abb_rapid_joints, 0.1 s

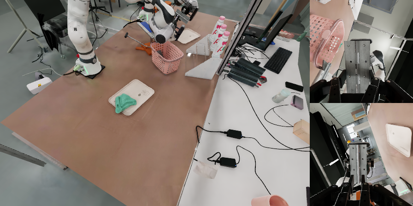R joints 46 23 -18 -112 114 106 -26, 506 18 341, -3 100 -2, -34 -3 -94, 22. L joints -8 16 -12 -124 -102 106 31, 510 98 339, 2 -100 0, 34 0 94, 56. Camera 845 -1154 858, -22 54 -81, 90 44 5
T_ROB_R: MoveAbsJ [46.2,22.7,-17.9,-112.5,113.9,106.0,-25.7], vmax, fine, tool0;
T_ROB_R: g_MoveTo 22.4;
T_ROB_L: MoveAbsJ [-8.1,15.6,-12.2,-123.5,-102.5,105.7,30.6], vmax, fine, tool0;
T_ROB_L: g_MoveTo 55.8;

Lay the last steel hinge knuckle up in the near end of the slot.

T_ROB_R: MoveAbsJ [46.2,23.8,-17.4,-111.3,114.7,106.2,-25.7], vmax, fine, tool0;
T_ROB_R: g_MoveTo 22.0;
T_ROB_L: g_MoveTo 15.5;
